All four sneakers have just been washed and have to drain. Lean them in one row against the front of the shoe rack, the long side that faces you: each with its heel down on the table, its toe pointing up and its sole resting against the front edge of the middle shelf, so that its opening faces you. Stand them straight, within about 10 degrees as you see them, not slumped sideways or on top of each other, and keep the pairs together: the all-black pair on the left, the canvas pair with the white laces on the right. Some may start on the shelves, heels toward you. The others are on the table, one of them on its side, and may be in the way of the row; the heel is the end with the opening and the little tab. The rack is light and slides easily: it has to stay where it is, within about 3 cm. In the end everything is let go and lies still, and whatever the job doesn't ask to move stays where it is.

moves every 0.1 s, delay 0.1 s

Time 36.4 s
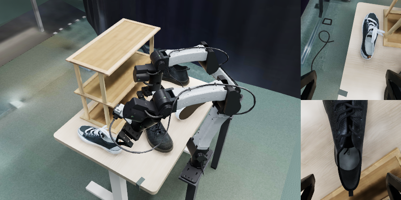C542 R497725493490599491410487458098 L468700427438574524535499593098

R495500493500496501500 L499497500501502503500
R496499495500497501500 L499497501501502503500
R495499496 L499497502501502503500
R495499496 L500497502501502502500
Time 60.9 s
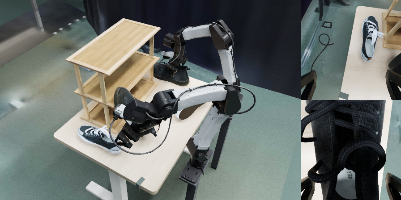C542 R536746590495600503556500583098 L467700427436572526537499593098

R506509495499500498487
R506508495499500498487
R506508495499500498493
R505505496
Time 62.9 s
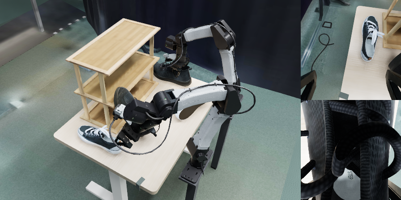C542 R541746586497600501557501582070 L467700427436572526537499593098

R523444475514510519490
R527448469515511520490
R526453466515511521490
R515468478511508515490
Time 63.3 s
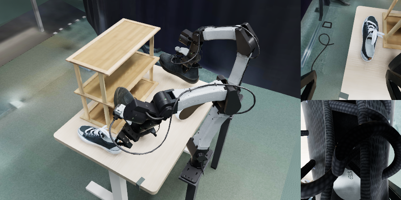C542 R552731575481597514563501578070 L467700427436572526537499593098

R504481493507507509490
R498492503503505504490
R498496503502503502490
R497494504503502502490
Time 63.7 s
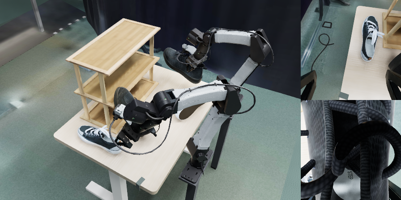C542 R555726571473594520566502575070 L467700427436572526537499593098

R497494504503502502490
R497494504503502502490
R498495502502501502490
R498495501
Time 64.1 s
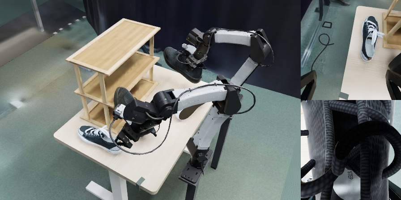C542 R554726571473594522567502574070 L467700427436572526537499593098

R499496501
R499496501
R499496501
R499497501
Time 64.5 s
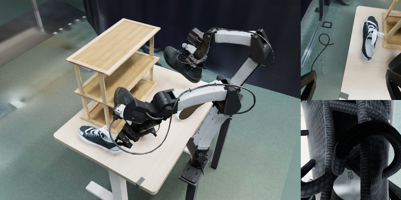C542 R554725572473593523568502574070 L467700427436572526537499593098

R499498501
R499498501
hold
hold
R499498501
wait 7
R496491487504500505490
R494484475507500509490
R496486476506501508490
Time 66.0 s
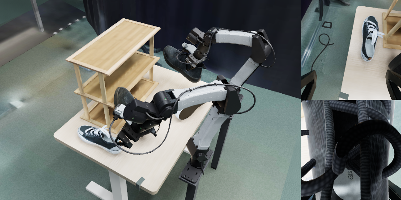C542 R553722570469592525566502575070 L467700427436572526537499593098

R498497473505503507490
R496508471505504505490
R496511472504504504490
R493509475505505506490
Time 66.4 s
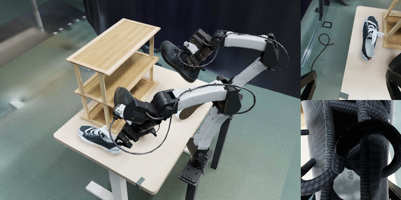C542 R548715559454583531561504579070 L467700427436572526537499593098

R489511477507505507490
R487513476508504506490
R486516478509504506490
R483518481510505506490
